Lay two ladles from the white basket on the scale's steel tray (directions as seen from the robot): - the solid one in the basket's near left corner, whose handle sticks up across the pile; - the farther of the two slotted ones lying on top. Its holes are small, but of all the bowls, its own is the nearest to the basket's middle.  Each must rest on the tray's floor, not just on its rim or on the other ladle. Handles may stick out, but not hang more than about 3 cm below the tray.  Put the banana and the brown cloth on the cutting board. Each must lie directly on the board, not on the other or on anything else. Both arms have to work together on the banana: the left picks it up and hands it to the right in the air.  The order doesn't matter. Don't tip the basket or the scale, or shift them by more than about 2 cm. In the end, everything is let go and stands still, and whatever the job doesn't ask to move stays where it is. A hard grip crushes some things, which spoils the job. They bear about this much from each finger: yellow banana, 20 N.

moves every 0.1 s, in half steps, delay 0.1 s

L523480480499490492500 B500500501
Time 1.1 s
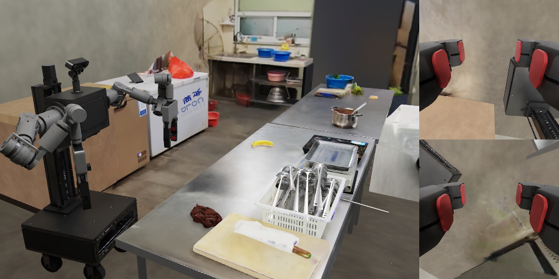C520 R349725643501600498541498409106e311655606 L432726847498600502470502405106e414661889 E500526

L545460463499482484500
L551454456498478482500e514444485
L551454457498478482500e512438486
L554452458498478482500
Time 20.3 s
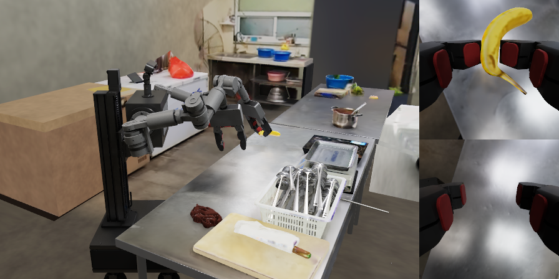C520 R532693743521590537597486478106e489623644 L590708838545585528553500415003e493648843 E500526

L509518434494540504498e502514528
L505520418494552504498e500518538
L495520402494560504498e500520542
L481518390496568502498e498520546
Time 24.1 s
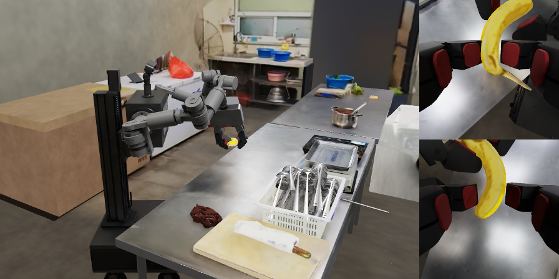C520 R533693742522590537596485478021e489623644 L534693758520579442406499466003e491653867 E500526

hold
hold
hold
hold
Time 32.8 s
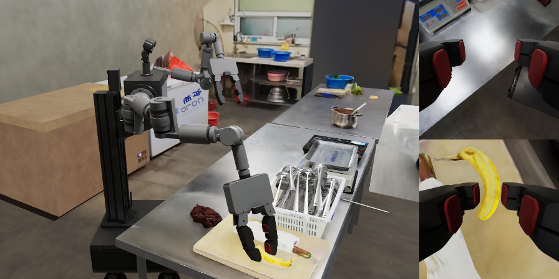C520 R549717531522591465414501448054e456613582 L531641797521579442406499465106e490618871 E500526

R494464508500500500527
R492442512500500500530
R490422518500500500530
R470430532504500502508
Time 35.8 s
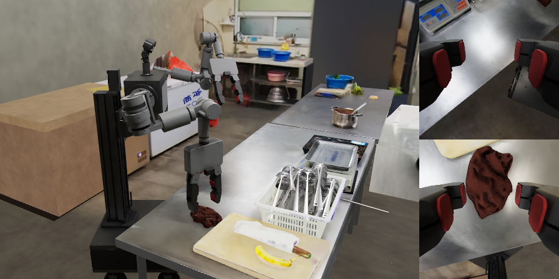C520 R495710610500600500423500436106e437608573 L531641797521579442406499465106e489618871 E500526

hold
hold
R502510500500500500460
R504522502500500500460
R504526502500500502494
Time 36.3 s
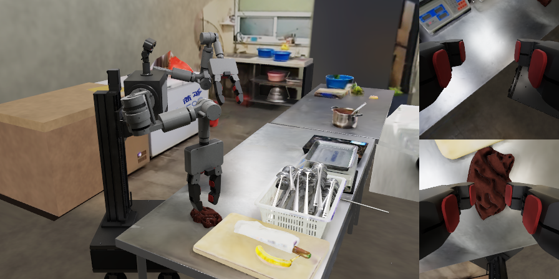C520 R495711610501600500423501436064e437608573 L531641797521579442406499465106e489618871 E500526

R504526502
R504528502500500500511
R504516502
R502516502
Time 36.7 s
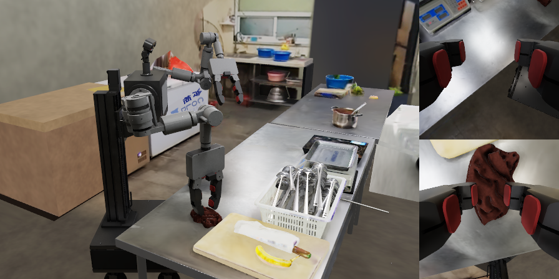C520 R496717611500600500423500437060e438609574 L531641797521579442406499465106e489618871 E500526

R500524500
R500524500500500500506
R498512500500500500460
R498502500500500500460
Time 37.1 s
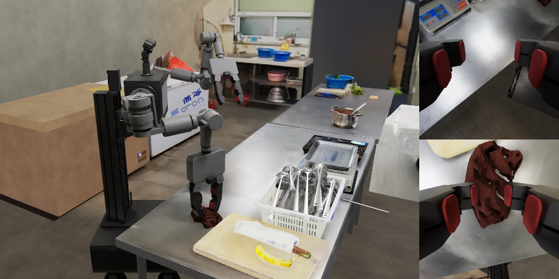C520 R497720611500600501423501437042e439609574 L531641797521579442406499465106e489618871 E500526

R500500500500500500484
R500500498500500500488
hold
hold
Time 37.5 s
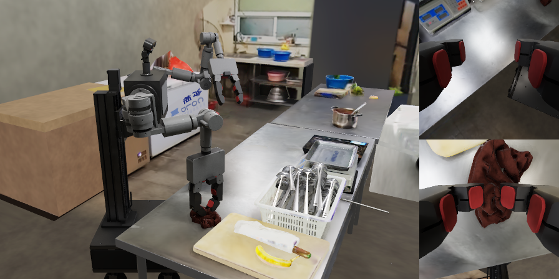C520 R497721611500600501423501437005e438610574 L531641797521579442406499465106e489618871 E500526

hold
R500474500
R500450500
R500422500
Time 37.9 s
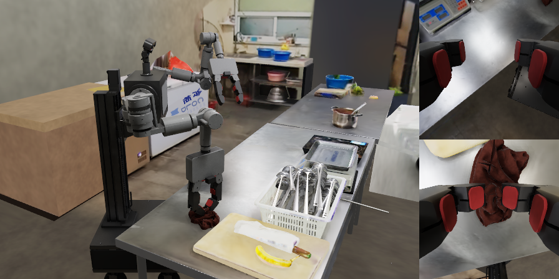C520 R496718610499600500423499437003e439609574 L531641798521579442406499465106e489618871 E500526

R502400500
R508412482492486494498
R512430462486472490498
R514436454484470488498
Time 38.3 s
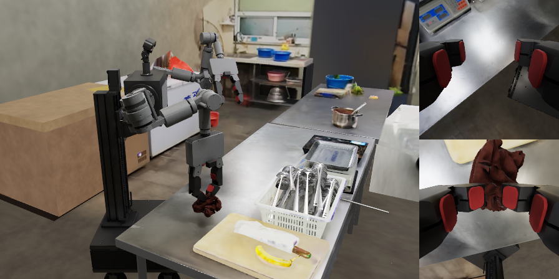C520 R497700608503600497428500431003e439605574 L531641798521579442406499465106e489618871 E500526

R514438452482470488498
R516438452482470488498
R514438454484470488498
R508464474490482492498
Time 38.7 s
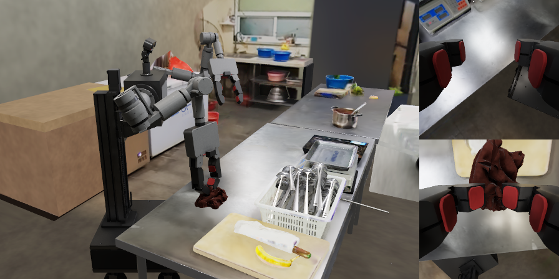C520 R500687598513598486446495416003e436603574 L531641798521579442406499465106e489618871 E500526

R502490494
hold
hold
hold
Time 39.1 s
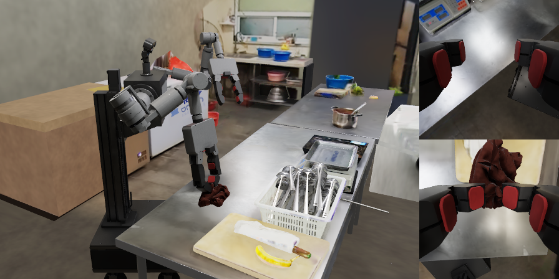C520 R501684596517597483449494414003e434603573 L531641797521579442406499465106e490618871 E500526

hold
hold
hold
hold
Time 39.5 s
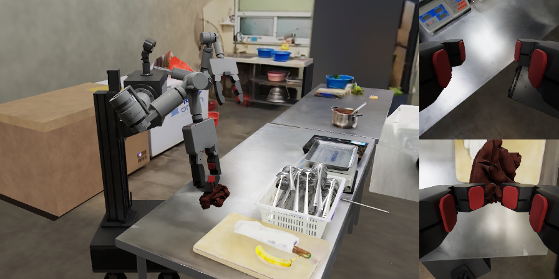C520 R501684596517597483449494414003e434603573 L531641797521579442406499465106e490618871 E500526

R506500496e502500500
R520502488504498500498e500504500
R534506474506498498498e496510498
R544510454504498496498e494514496
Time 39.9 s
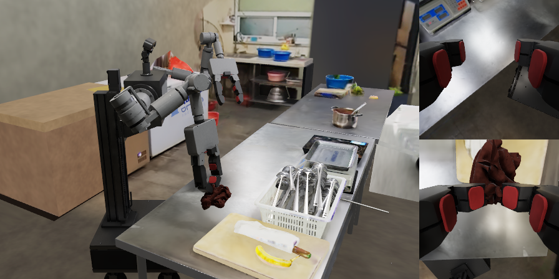C520 R503684594517597486451496413003e434603573 L531641797521579442406499465106e490618871 E500526

R549516434502496498498e492516496
R545520412e492516496
R537524396498500498498e486518494
R523528386496500498498e482518494
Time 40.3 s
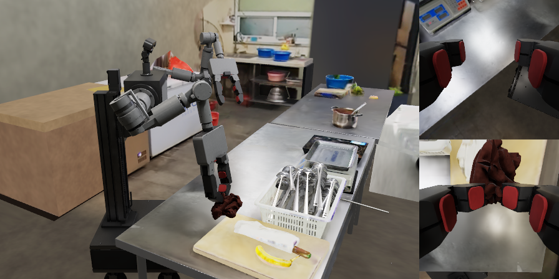C520 R513688579519597487453498412003e433607572 L531641797521579442406499465106e490618871 E500526

R507528384494498500498e484514494
R497524396494500502498e488510496
R493520418494500502498e494506498
R492512450e496502498
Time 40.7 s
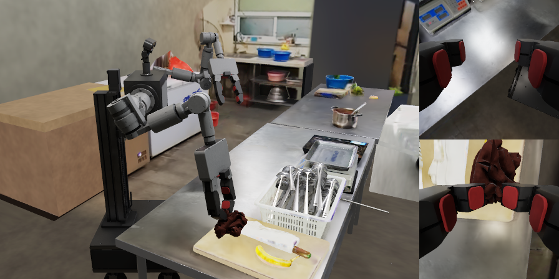C520 R515693556519597483453494412003e430610571 L531641797521579442406499465106e490618871 E500526

R496504480e500500500
R500500496
hold
hold
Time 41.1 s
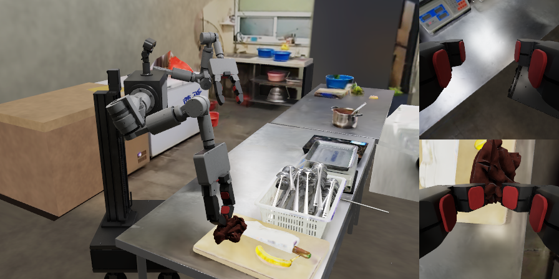C520 R514695551519597482453493412003e429610571 L531641797521579442406499465106e490618871 E500526

hold
R500512500
R500524500
R498526500
R498526500
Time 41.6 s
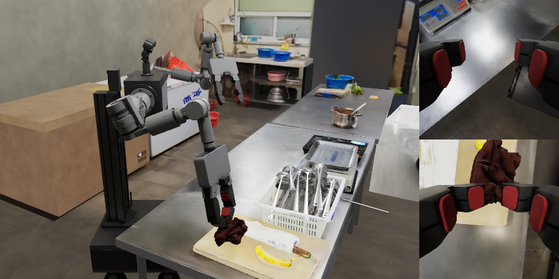C520 R515697551519596482453493412003e428610571 L531641797521579442406499465106e490618871 E500526

R500528500
R500518500
R500516500
R500524500
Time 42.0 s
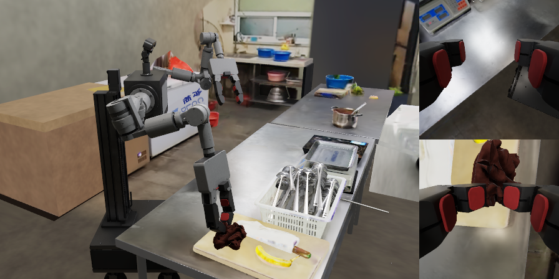C520 R514703551519597482453493412003e426611571 L531641797521579442406499465106e490618871 E500526

R500528500
R498528500
R500526500
R500516500
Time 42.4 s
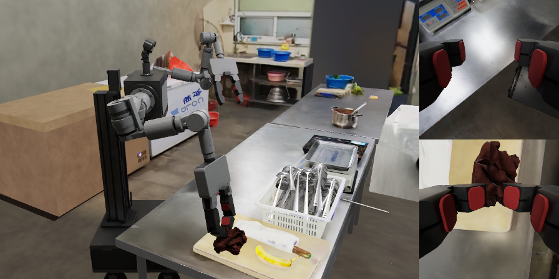C520 R515708551520596482453493412003e425612571 L531641797521579442406499465106e490618871 E500526

R500518500
R498526500
R496522500
R494514500
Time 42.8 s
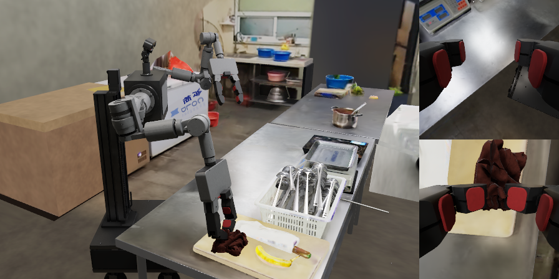C520 R516712551520596482454493412002e425612570 L531641798521579442406499465106e489618871 E500526

R498508500
R498504502500500502535
R498498502500502502535
R498492500500502500540
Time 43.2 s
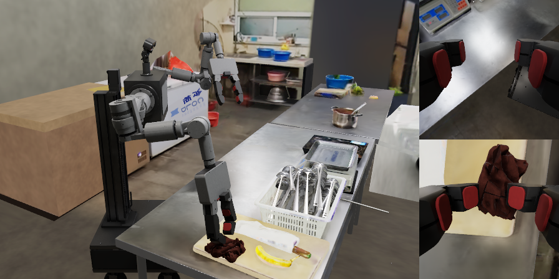C520 R516713551520596482453493412033e425612570 L531641798521579442406499465106e489618871 E500526

R500488500500500500525
R498468500500500500533
R500444500500500500522
R490444490498484498525
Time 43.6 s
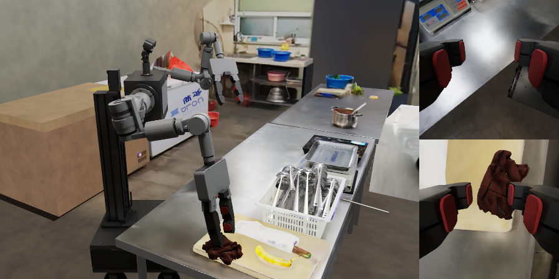C520 R514709552518597482453493412084e425612570 L531641797521579442406499465106e489618871 E500526

R476454482496470498524
R472456478494468496505
R472456478494468496500
R472454478494468496500
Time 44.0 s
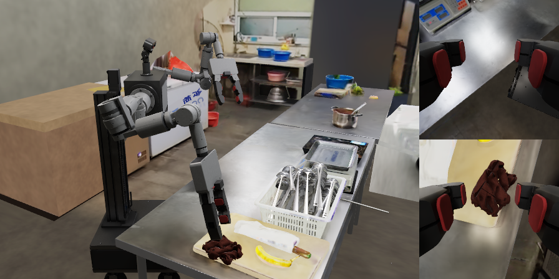C520 R510699548524596483473490404106e418611570 L531641798521579442407499464106e489618871 E500526

R474454478494466496500
R472456478494466496500
R472456478494468496500
R472454478494468496500
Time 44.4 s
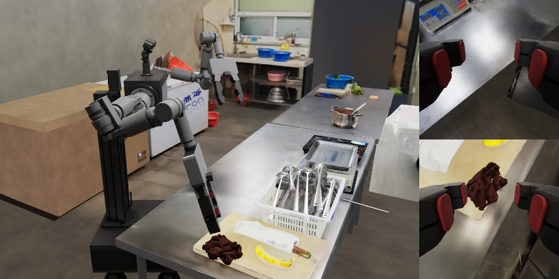C520 R505689543531594486498486401106e409611570 L531641798521579442407499464106e489618871 E500526

R474454478494466496500
R474456478494466496500
R472456478494468496500
R472456478494468496500
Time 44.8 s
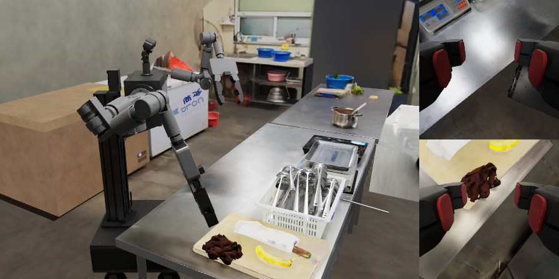C520 R499680538537592490523481405106e404611571 L531641798521579442407499464106e489618871 E500526

R472456480494466496500
R474456480494466496500
R474456478494468496500
R472456478494468498500
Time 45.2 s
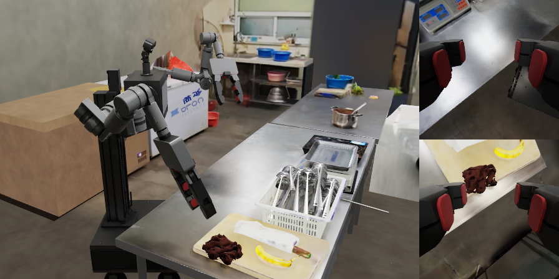C520 R493670534542591496546475415106e405610570 L531641798521579442407499464106e489618871 E500526

R472456480494466498500
R484476490496480498500
R496496498
hold
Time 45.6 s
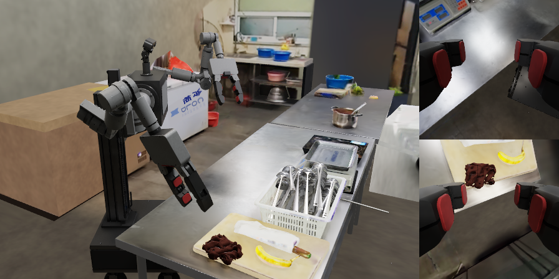C520 R489663530544590501560471425106e410608570 L531641798521579442407499465106e489618871 E500526

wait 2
B504502506
B507505511
B510507516
B512509519
B513509521
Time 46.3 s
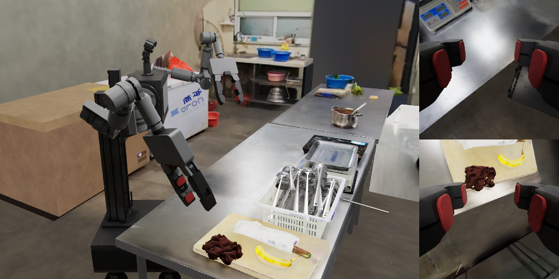C520 R493663532544590501561471426106e413608571 L532641800522579443407499463106e489618873 E500526

B513509522
B513509523
B513510523
B513510523
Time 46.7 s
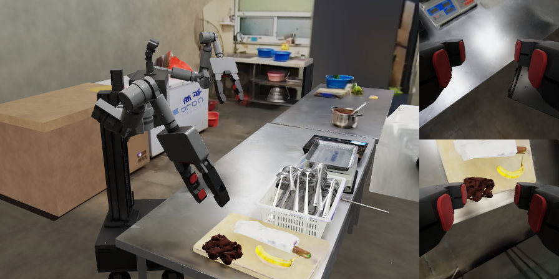C520 R504663538544590503564471428106e423608574 L533641808524579443408499460106e487618879 E500526

B513510523
B513510523
B513509523
B513509522
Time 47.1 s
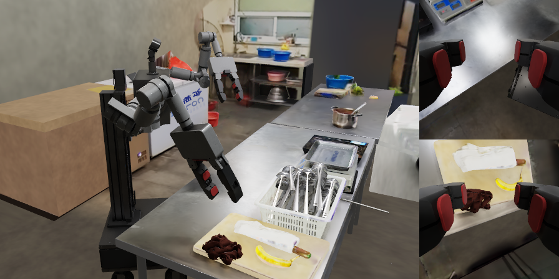C520 R515663545544590505566471431106e433608578 L533641816526579444410499456106e485618885 E500526

B513509522
B513510522
B513510522
B513510523
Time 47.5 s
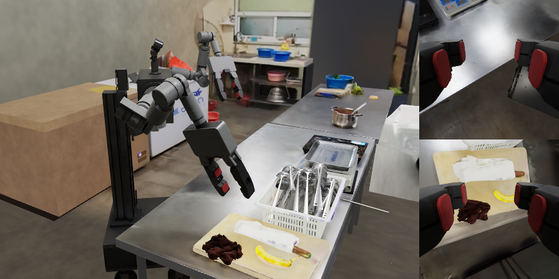C520 R526663552543590506569471434106e442608582 L534641823528579445412499453106e483618891 E500526

B513509523
B513509523
B513509523
B513510522
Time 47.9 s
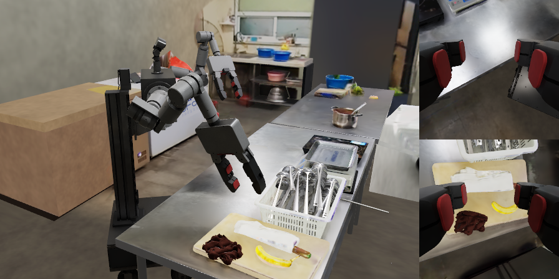C520 R537663560543590508572471436106e452608586 L534641831530579447414499449106e480618897 E500526

B513510522
B513510522
B513509523
B513509523
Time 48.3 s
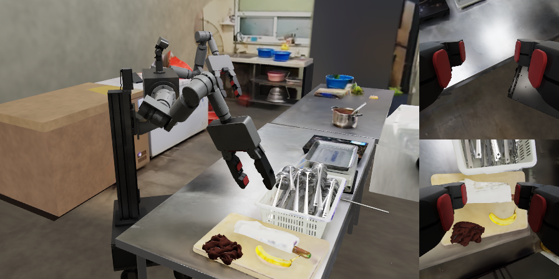C520 R547663568543590510574471439106e461608591 L533641839532579448416499446106e477618902 E500526

B513509523
B513509523
B514509523
B514509523
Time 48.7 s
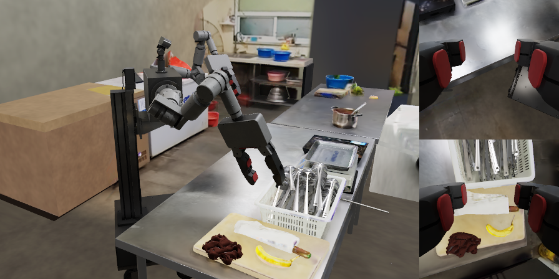C520 R557663577542590511576471442106e470608596 L533641847534579449418499443106e474618908 E500526

B514509522
B513510522
B513510522
B513510523
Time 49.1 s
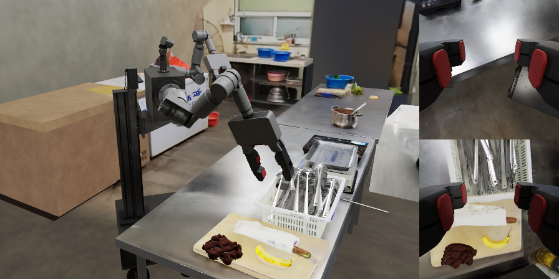C520 R567663586542590513578471445106e479608602 L532641855536579450420499440106e471618913 E500526

B513509523
B513509523
B513509523
B513509523
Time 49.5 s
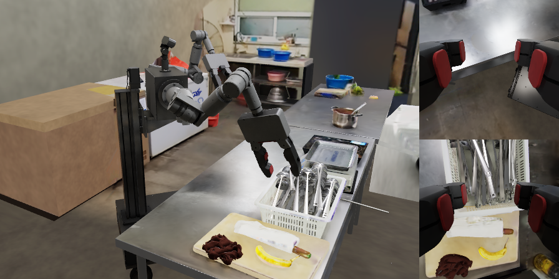C520 R576663595541590515581471448106e488608607 L531641862538579452423499436106e468618919 E500526

B513509522
B513509522
B513509522
B514509522
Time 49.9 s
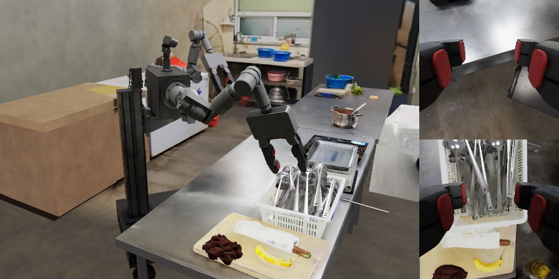C520 R585663605541590516583471451106e497608614 L529641870540579453425499434106e464618924 E500526

B514509523
B510507517
B507504511
B504502507
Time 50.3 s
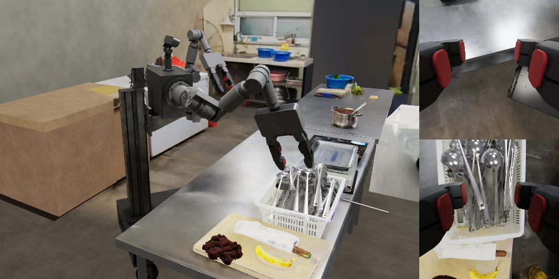C520 R593663614540590518584471455106e504608619 L528641877542579455428499431106e461618928 E500526

hold
hold
hold
hold
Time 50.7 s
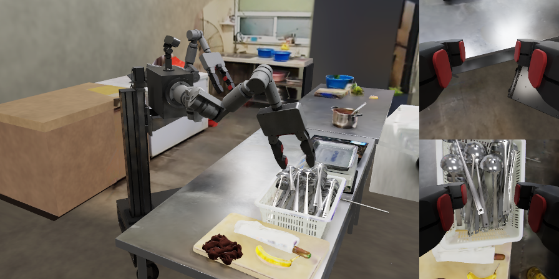C520 R595663616540590518585471455106e506608621 L527641878542579455428499430106e459618929 E500526

R506510501500502500481
R513520501500502500481
R516520503
R516520503
R516522503500502500506
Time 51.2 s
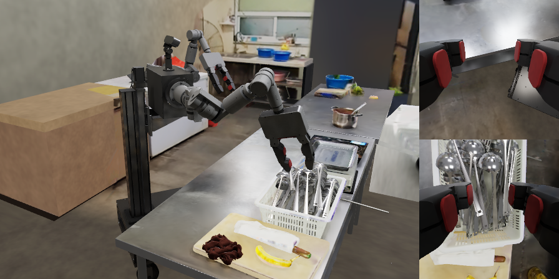C520 R597667616540590518585471455084e505608621 L527641878542579455428499430106e459618929 E500526

R514520502
R514520502500500500478
R517522501500500500479
R517522501502502501505
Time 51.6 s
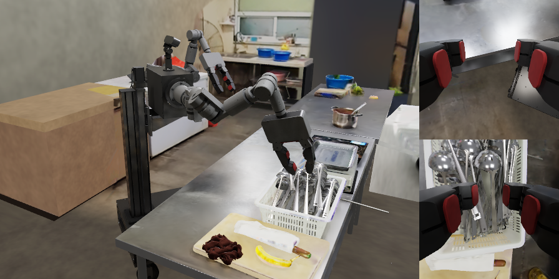C520 R601672617540590517584471454059e505609621 L527641878542579455428499430106e459618929 E500526

R516522503500502500507
R516522503
R514520502
R514520502500500500487
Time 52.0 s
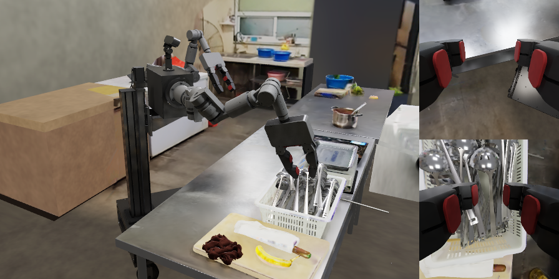C520 R604677617540590517584471453058e505610621 L527641878542579455428499430106e459618929 E500526

R513524506500500500491
R511524505500500500510
R511524505
R507512503
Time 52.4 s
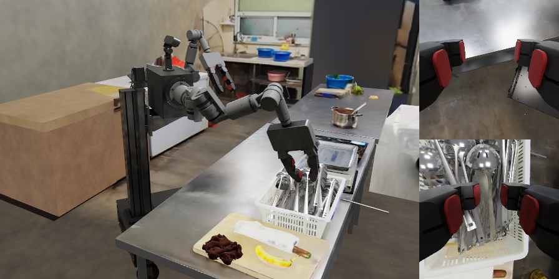C520 R607682618540590517584472453048e505610621 L527641878542579455428499430106e459618929 E500526

R507514503
R509522504500500500507
R507516503500500500505
R505510502
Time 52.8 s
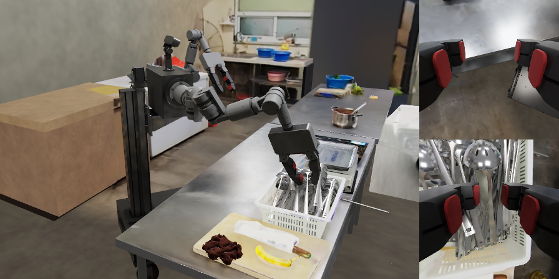C520 R608686619540590517584472453052e505611621 L527641878542579455428499430106e459618929 E500526

R505512502
R505506502500500500460
R502500501500500500460
hold
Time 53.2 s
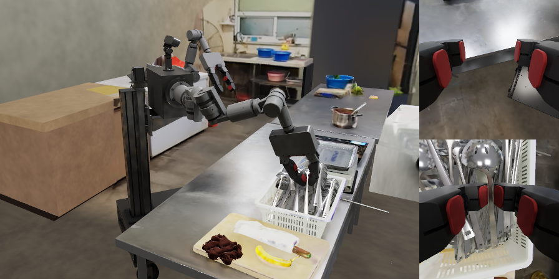C520 R609688619540590517584472453009e505611621 L527641878542579455428499430106e459618929 E500526

hold
hold
hold
hold
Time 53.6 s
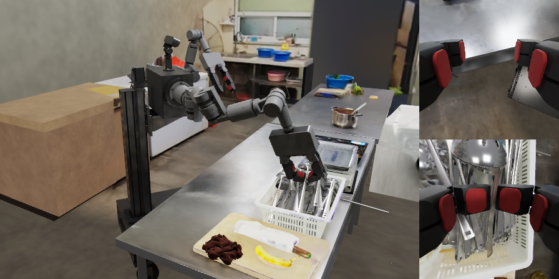C520 R609688619539590517584472453000e505611621 L527641878542579455428499430106e459618929 E500526

R500486500
R498470499
R500446500492500503500
R500428500482500505500
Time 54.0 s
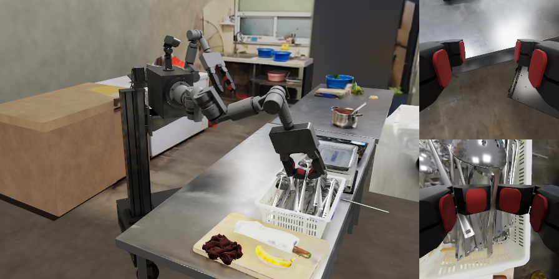C520 R609683619539591516584472453000e507610622 L527641878542579455428499430106e459618929 E500526

R493418506475500506500
R483414508473500507500
R467418514475500506500
R455424522477500507500
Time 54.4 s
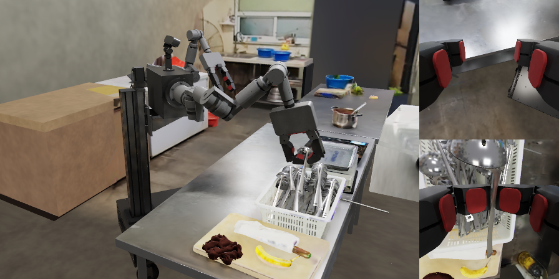C520 R606666621534594500586468459000e518607626 L527641878542579455428499430106e459618929 E500526

R472458514488500503500
R494488504
hold
hold
